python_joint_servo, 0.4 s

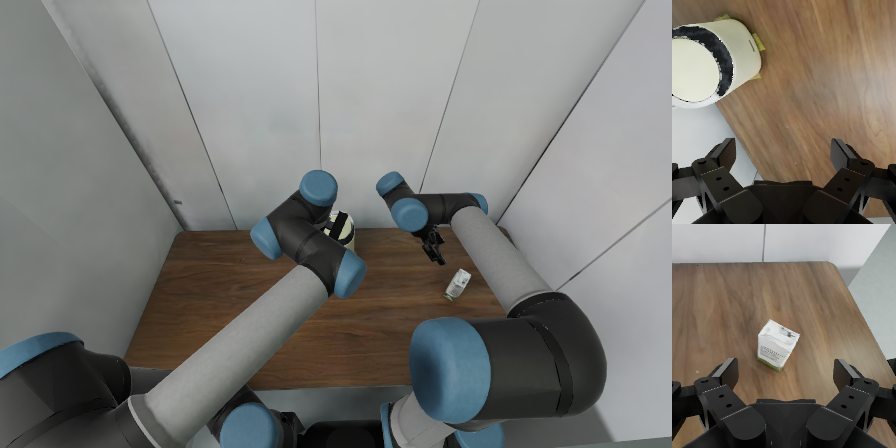R joints -180 -85 101 -84 -129 108, 433 -272 211, -29 -63 -72, -96 24 17, 85. L joints -222 -105 108 -99 -73 71, 438 135 271, 26 16 -95, -90 39 -19, 85. Camera -63 73 926, 65 -3 -76, -3 -100 1
right.servo_j([-3.144, -1.488, 1.768, -1.469, -2.255, 1.884])
right.gripper.move(0.085)
left.servo_j([-3.878, -1.835, 1.892, -1.722, -1.268, 1.234])
left.gripper.move(0.085)

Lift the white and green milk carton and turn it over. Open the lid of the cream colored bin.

right.servo_j([-3.146, -1.164, 1.555, -1.161, -2.318, 2.543])
left.servo_j([-3.927, -1.725, 1.960, -2.038, -1.185, 1.859])
